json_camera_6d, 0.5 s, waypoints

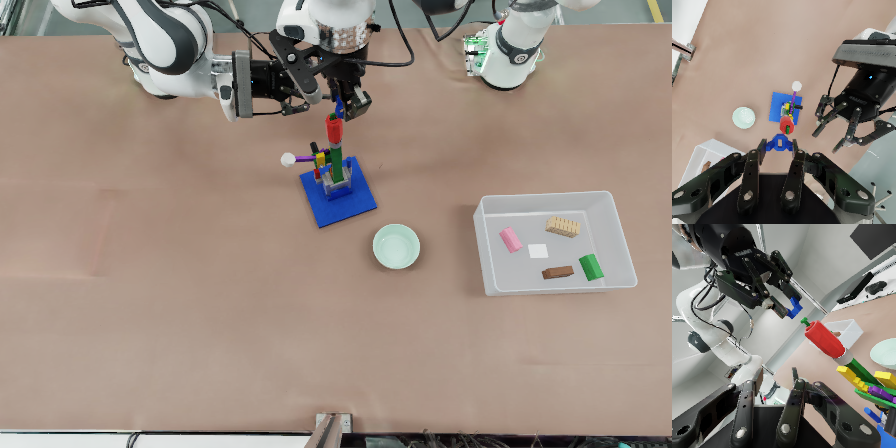R -21 -289 824, 100 6 -2, -5 89 45, 46. L 13 -218 728, 2 31 95, -52 -81 28, 41. Camera 1022, -4 -35 -94
{"right": {"position": [-0.021, -0.289, 0.824], "rotation": [-0.047, 0.445, -0.894, -0.047, 0.893, 0.447], "gripper": 0.046}, "left": {"position": [0.013, -0.218, 0.728], "rotation": [-0.855, 0.500, -0.141, -0.519, -0.809, 0.277], "gripper": 0.041}}

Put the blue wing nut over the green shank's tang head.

{"right": {"position": [-0.029, -0.313, 0.837], "rotation": [-0.075, 0.458, -0.886, -0.064, 0.884, 0.463], "gripper": 0.046}, "left": {"position": [-0.008, -0.226, 0.723], "rotation": [-0.940, 0.332, -0.083, -0.340, -0.877, 0.340], "gripper": 0.001}}
